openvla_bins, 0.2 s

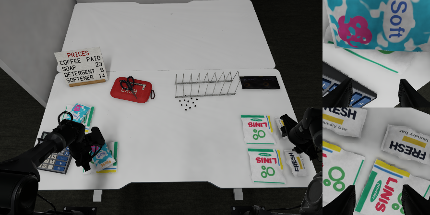R 477 125 739, 23 40 89, 33 82 -46, 51. L -313 196 799, -18 56 81, 52 75 -40, 52. Camera 861, -2 -48 -88

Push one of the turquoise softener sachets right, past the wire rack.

128 128 128 128 128 128 133 128 128 128 128 127 128 132
